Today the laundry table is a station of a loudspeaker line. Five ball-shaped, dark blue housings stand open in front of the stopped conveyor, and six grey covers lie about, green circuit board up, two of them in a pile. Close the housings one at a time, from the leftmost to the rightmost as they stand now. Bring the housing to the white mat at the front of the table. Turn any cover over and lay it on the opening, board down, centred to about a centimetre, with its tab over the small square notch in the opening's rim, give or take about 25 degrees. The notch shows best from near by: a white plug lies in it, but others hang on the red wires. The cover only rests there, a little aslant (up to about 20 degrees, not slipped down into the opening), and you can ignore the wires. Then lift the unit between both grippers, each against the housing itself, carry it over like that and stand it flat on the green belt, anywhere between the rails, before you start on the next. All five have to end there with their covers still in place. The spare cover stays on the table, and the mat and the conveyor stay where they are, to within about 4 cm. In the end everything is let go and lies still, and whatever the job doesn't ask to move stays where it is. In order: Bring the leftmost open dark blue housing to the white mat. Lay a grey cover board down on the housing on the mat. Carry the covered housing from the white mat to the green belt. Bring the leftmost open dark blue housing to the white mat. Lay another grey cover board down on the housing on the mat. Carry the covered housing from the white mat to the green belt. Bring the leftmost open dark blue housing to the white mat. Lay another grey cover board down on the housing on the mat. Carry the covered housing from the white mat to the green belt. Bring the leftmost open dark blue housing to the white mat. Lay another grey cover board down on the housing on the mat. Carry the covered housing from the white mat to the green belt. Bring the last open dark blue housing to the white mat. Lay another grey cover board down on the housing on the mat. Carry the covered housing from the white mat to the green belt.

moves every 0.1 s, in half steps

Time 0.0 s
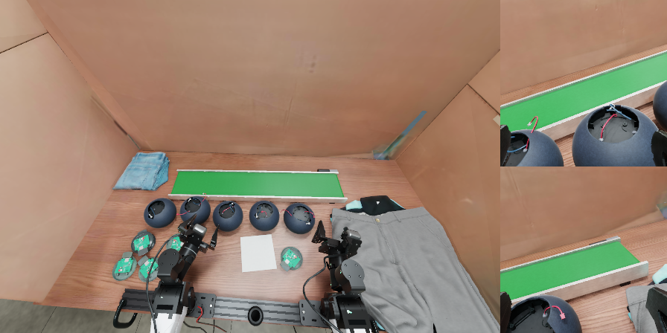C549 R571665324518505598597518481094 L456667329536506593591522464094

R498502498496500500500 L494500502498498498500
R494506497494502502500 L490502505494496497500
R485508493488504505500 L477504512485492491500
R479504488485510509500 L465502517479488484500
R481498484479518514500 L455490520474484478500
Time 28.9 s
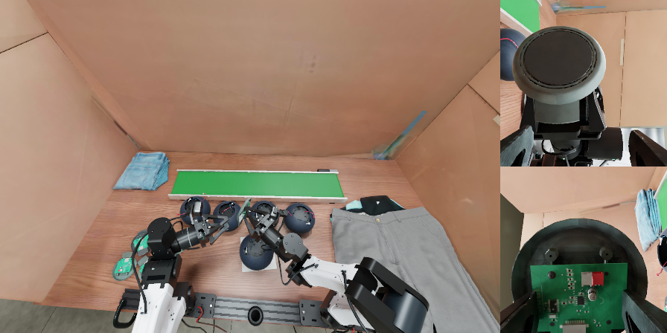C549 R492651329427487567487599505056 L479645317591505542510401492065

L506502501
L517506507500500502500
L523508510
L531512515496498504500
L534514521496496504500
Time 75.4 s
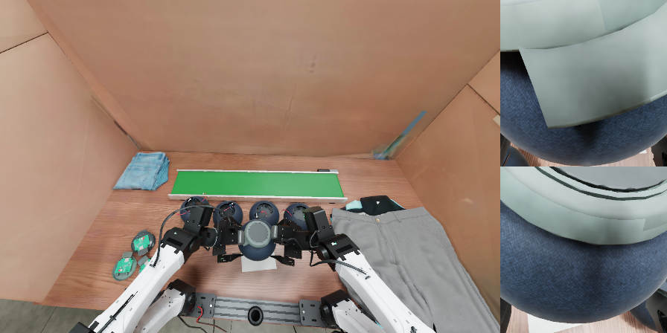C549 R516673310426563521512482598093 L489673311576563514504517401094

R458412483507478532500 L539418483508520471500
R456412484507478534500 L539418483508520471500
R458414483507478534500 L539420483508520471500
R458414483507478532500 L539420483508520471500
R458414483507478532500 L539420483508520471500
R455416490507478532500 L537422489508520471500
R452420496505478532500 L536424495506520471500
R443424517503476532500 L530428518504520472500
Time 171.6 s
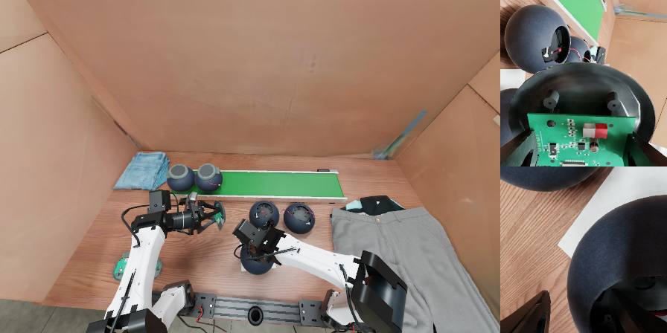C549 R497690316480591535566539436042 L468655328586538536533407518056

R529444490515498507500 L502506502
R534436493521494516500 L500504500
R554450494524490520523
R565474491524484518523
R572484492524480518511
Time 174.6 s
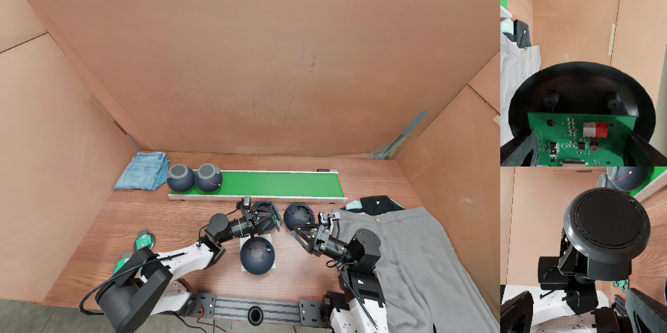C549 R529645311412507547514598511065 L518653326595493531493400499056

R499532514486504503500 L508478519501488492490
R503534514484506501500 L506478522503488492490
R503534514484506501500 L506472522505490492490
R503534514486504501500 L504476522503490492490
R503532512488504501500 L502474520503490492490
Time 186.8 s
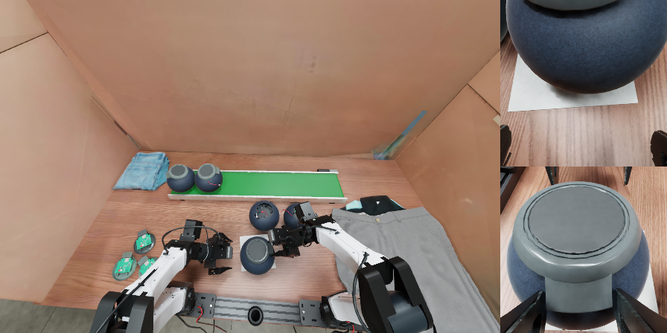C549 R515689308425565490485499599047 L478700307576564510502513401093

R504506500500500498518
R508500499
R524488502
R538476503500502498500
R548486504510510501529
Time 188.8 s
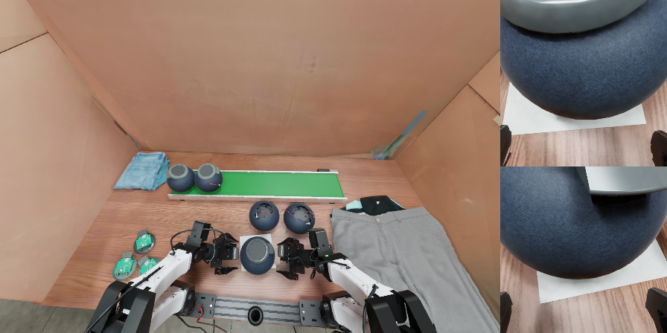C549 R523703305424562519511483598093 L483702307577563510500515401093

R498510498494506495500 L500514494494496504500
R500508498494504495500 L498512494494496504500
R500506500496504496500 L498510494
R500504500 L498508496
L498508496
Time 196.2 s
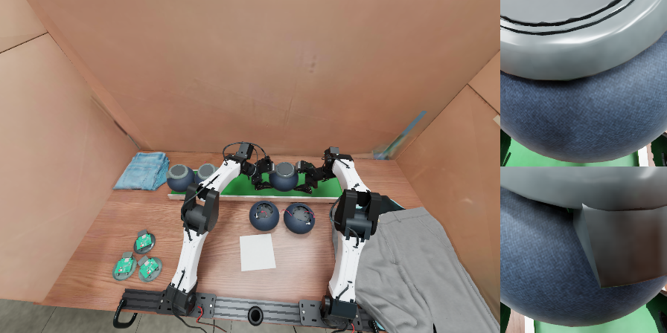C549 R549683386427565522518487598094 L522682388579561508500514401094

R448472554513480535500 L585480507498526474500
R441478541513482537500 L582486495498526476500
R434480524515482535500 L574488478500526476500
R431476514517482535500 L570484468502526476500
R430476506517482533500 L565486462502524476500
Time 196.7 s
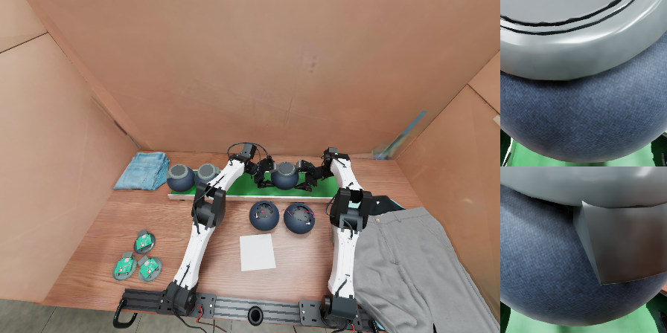C549 R552691392427565520518489598094 L525690394579561507500511401094

R430484502513482531500 L561494459500524478500
R435494493506482530500 L551504456495522484500
R443498491504484526500 L543508458493520487500
R457494494506488520500 L530506469495516490500
R473496494505490514500 L516506479498510494500
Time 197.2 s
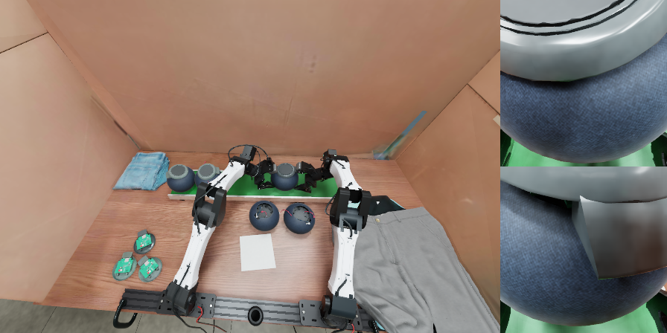C549 R552694393425563521517488598094 L525693395580560508500512401094

R490494495503492508500 L499504488498506494500
R506490496502496504500 L484502495497500492500
R518470497502500504500 L467490493497496484500
R528454494500504502500 L451472492496490476500
R521430486496514504500 L447446488496488470500
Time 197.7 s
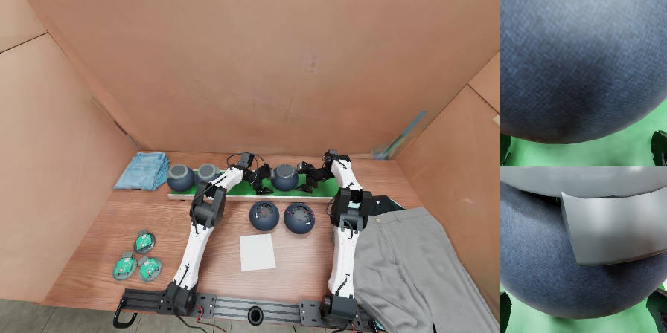C549 R553692390425564518517492598094 L523700392583555507502510401094

R513412483496522504500 L445434489495486468500
R509414483499520506500 L461442489494492476500
R500410480495526506500 L483458489493496483500
R498428476489528509500 L496466496499498486500
R496444472483530509500 L498468500501498490500
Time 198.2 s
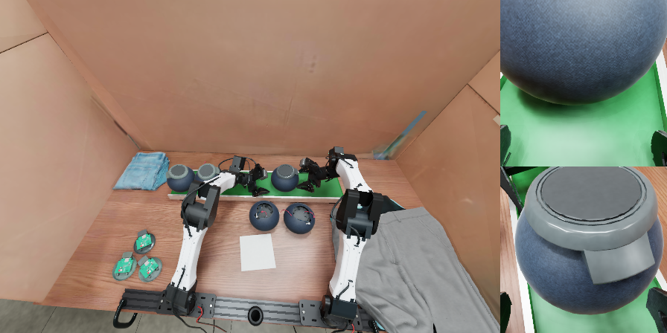C549 R553682386427564525531498595094 L518698390588546510509506401094

R496452474485530507500 L504470504501498492500
R496458476485528507500 L513468509503500494500
R498462476486524505500 L513474511503500494500
R497466482488522505500 L515478513
R497472488492516503500 L517478513504500496500
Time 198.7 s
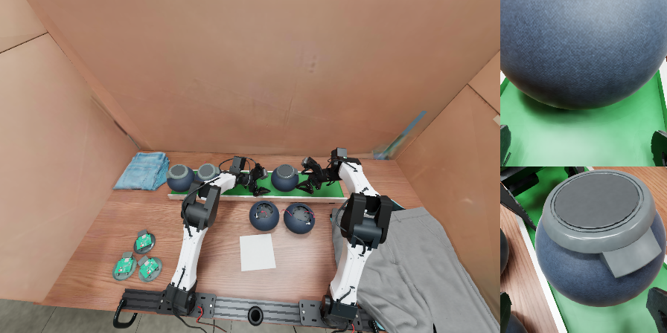C549 R552678382430564530545508589094 L519697391589545512510505401094

R495474488494514502460 L517484515
R495474488496512502460 L517488517
R495474486496512502470 L518494519
R495472490498510502488 L515500517
R498474494500506500495 L511502515
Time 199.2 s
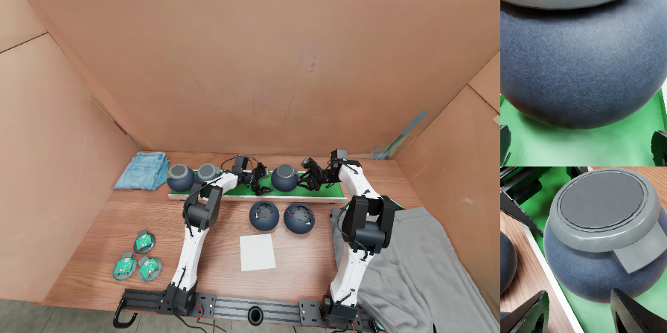C549 R551677380431565532551513585044 L522696391589544511510505401094

R500476498 L507500515
R500478500 L503496518
R500478500 L503494518
R500478500 L503496516
R500480500 L503496516
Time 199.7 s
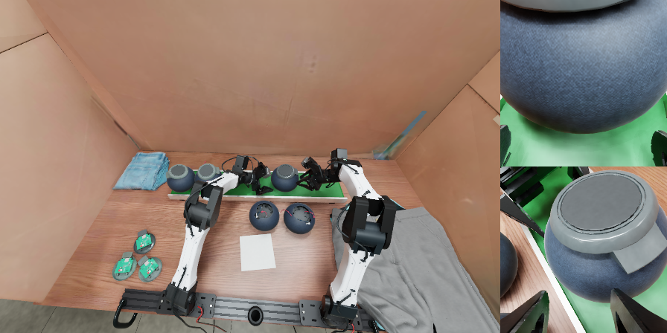C549 R551676380432565532552513584044 L523696392589544511510506401094

R500484500 L501498510
R500490500 L500498506
L500498504
hold
hold
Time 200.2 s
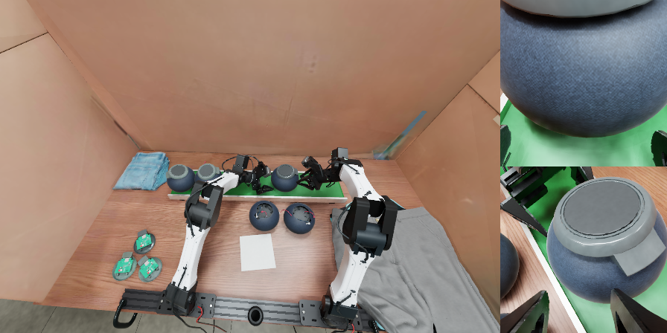C549 R551674379432565533553512584044 L523696393589543512510507401094

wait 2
R502494496500504502500
R503492490498508502500
R510488471490518505500
R514488455482526505500
R521490438474536506500 L508498497
R526488432470542506500 L514498497
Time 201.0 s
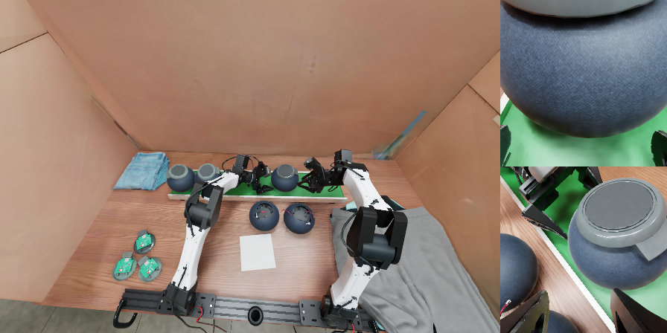C549 R551668371434566537561518577044 L523695393589543512511507401094

R536488429469548509500 L527498490500504498500
R538490431467550509500 L539498483500506498500
R538492429465552509500 L547502480500506498500
R536496427463552509500 L550502478498506496500
R536498425463552511500 L558504477498504496500
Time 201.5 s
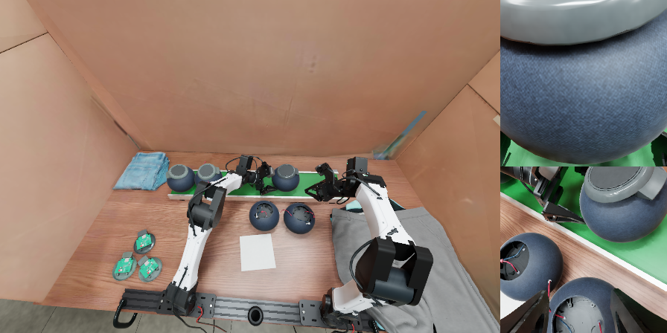C549 R555661358442569543577530556044 L528695393590542512510508401094

R536498427463552509500 L570504474
R536498427463552509500 L576504472496502498500
R536498429463552509500 L578504469494500497500
R538500429463552509500 L578506469494500497500
R536500431465552509500 L578506467492500499500
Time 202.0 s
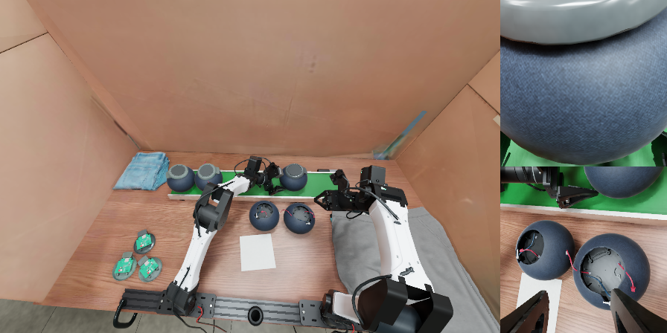C549 R560654341452575545588544520044 L538695393590540517514509401094

R533504441469546509500 L579508465492500499500
R530508449470540506500 L581506465494500497500
R525516468476530506500 L583506465494502497500
R523518484484522503500 L580506469494500499500
R517520493488514501500 L578504469494500499500
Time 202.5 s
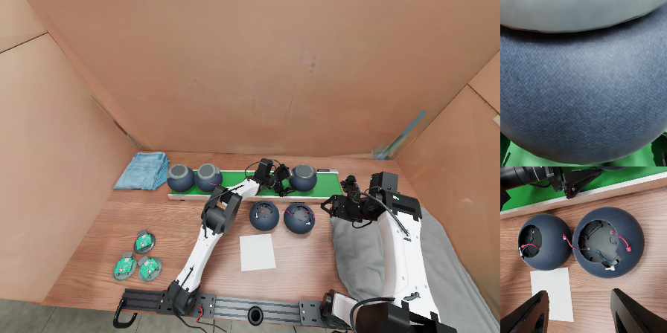C549 R563651333458579545588548499044 L549696391590539520518508402094

R514520495490510501500 L576502472496498498500
R512522497490506501500 L574500474
R512522497492506501500 L574500474498498496500
R512520497492504501500 L574498474
R512520499492504501500 L574496474498498496500
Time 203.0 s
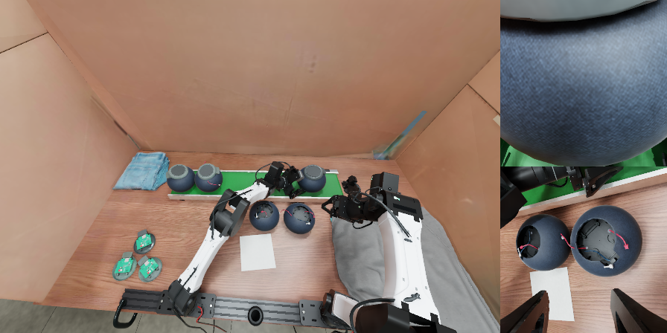C549 R564652332459579545588548497044 L561697390589539523522507403094

R510520499492504501500 L574492474498498496500
R506518500494502500500 L572492474498496496500
R504514500 L572490476
R502510502 L572488476498498496500
R500504502 L568486478500496496500
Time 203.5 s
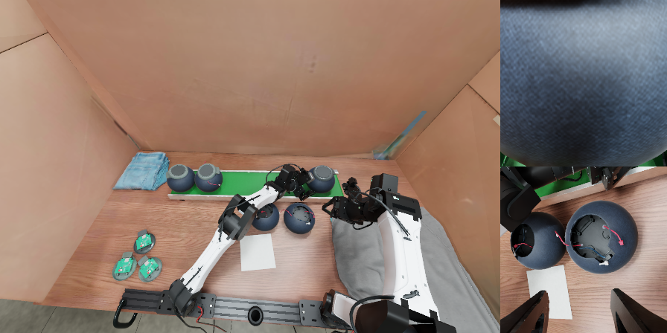C549 R565654332459580543588548494044 L573699389589538527527505404094

L568484478
L560484479502498498500
L554484477502498496500
L541486481
L531486481
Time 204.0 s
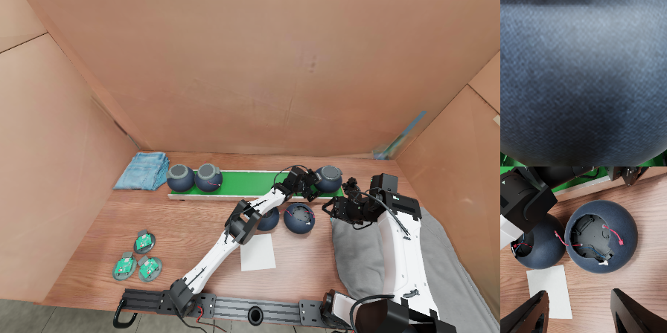C549 R565654332459581543588548494044 L581699388588537530530505405094

L513480483502500500500
L497476486
L475464490502498502500
L455452496502494504500
L440430499502494504500
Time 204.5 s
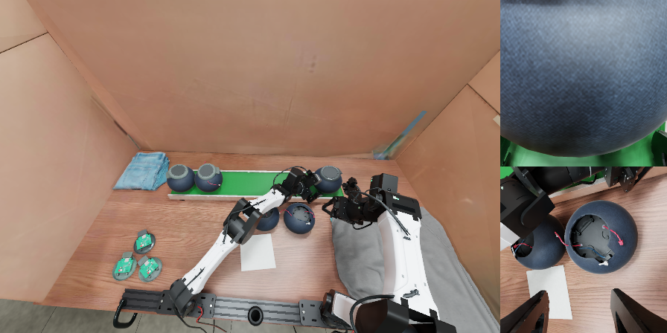C549 R565654332459580543588548494044 L579699386587539530531502405094

L434410503504494504500
L420398505504490502500
L410396499504488502500
L421414494502490502500
L423432486500488502500
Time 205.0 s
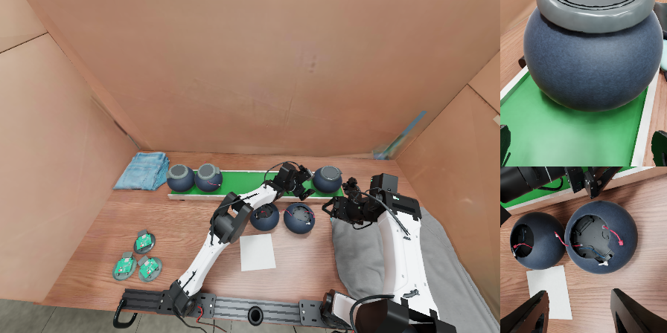C549 R565654332459580543588548494044 L566688384584542533536501407094

L416450479496486504500
L406460474493484507500
L425456486496486502500
R498502502 L425454486496484502500
R496502502498502502500 L416462479494484504500
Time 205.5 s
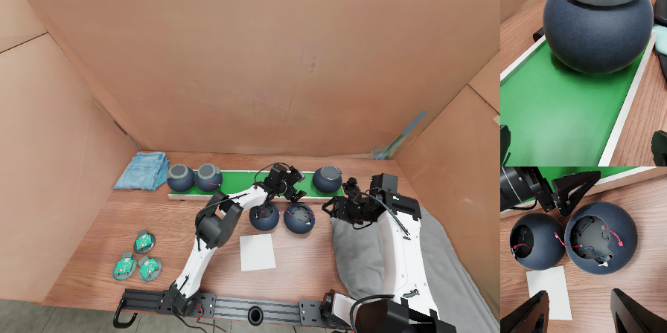C549 R565654332460580544588548494044 L555686379581548535541498409094

R494502502 L403468472490482505500
R494502500 L420466483494484504500
R480508506496506500500 L418468481494484504480
R467514511492508501500 L413476473491482507480
R459516511490514503500 L401482464489482507491
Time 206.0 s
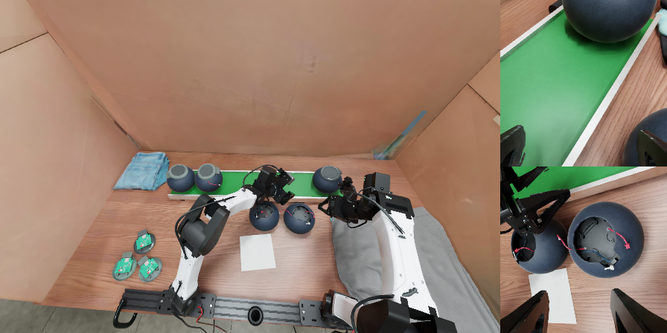C549 R561656334460581543587548491044 L539684372575554538549493413075

R470510506492514503500 L420478477492484505500
R460514507488520503500 L418478475492484505500
R447518514488524501500 L413484469491484507500
R433522518484528503500 L401486462489482509500
R455518510486528503500 L420482475494484504500
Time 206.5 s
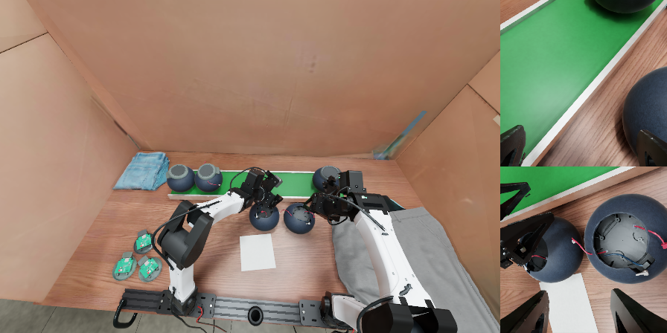C549 R550660338461583541585549481044 L525683367569560540557489418075

R455520514484532503500 L422482474494484504500
R449526520482534501500 L413490467491484507500
R436532525480534502500 L400494460487482509500
R457530520482530501500 L421488470493486507500
R458526522484532501500 L423488470495486506500
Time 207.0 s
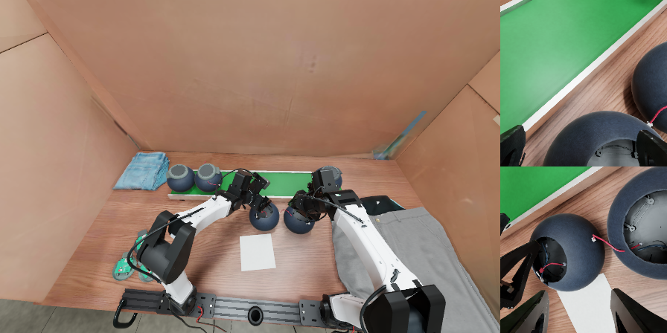C549 R537666342465586537580548464044 L511681362563566541564486424075

R450522526486532501500 L417496463491486507500
R434526532484534501500 L402500456489482509500
R454512530490530501500 L423496468493486507500
R453502536494532500500 L425496466493486507500
R445498541496532502500 L416504461491486507500
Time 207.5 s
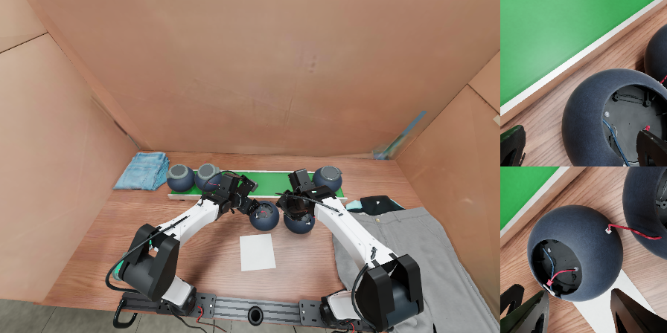C549 R526674344470590531573543447044 L498681356556572541571483432075

R430506546492532503500 L404508454489484509500
R449504536494528502500 L427502464493488507500
R457498534496526502500 L429502464493490507500
R459494534498524502500 L422508458491490509500
R449496536498522502500 L410510451489488509500
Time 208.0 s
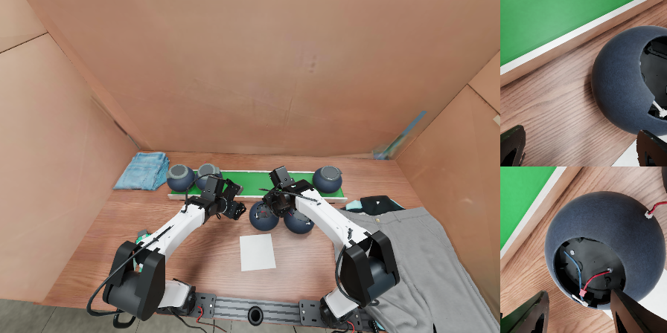C549 R516678349472592528565540435044 L484682351549577540578481441075

R462496529500518500500 L432506459495494506500
R476492522502514500500 L434506459495494506500
R484484521504512500500 L428510452491494507500
R484484521504508500500 L415512447489492507500
R486484519504506500500 L436508457495496506500
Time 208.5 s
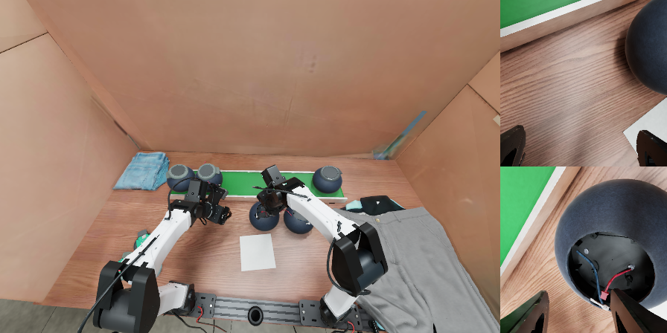C549 R511680351474593527559538428044 L467682345541583538585481451075

R491486515 L440508457495496506500
R493484513506502500500 L434512451491496507500
R493484511506500498500 L419514446489492507500
R493484511506500498500 L440510457492496505500
R493484511506500498500 L444510454492498505500
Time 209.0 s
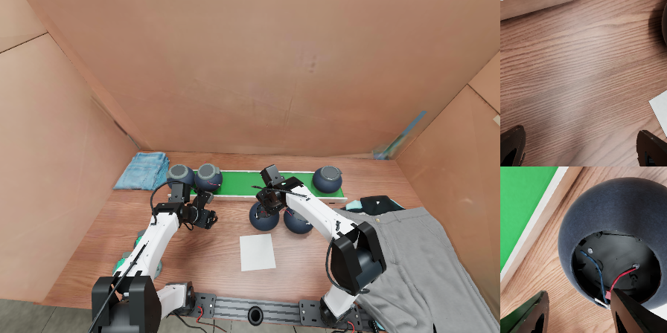C549 R510680352474592528558538428044 L454683339535587536589481459075

R497488508 L438512451490496505500
R500494506 L425510448491494507500
L446506458495498506500
L446504458495500506500
L438504455493498507500
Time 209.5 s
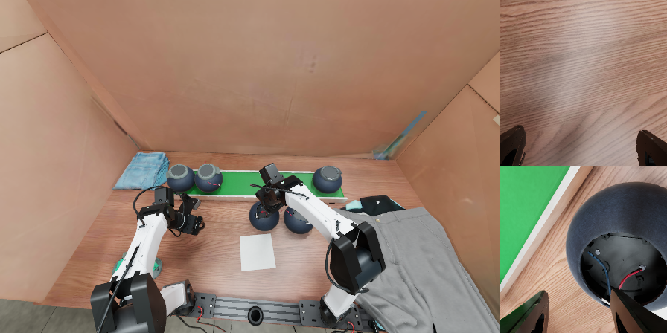C549 R510678353475592530558539428044 L442685332530590530592480467075

L424504454493494509500
L443500469497498508500
L439500471497498510500
L433502465493496511500
L420504458489494511500
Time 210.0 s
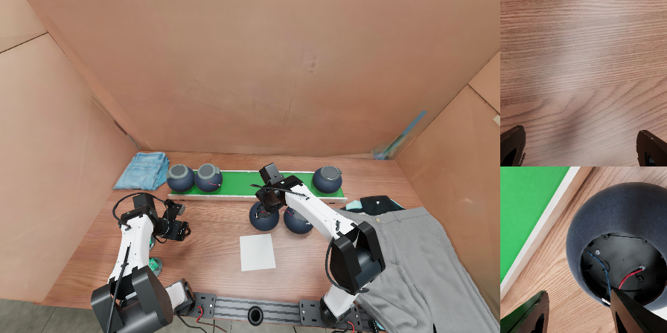C549 R510678353475592530558539428044 L426686325525593526596481477075

L439502467491498511500
L439502467491500511500
L433502461489496511500
L420504454487494511500
L441504463491498509500
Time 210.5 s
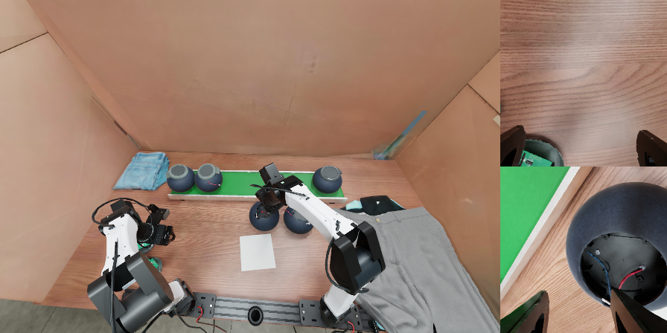C549 R510678353475592530558539428044 L412688319518596521598485486075

L441504463491498509500
L436504459489496509500
L424504452485492509500
L445502460487496507500
L445502460487496507500
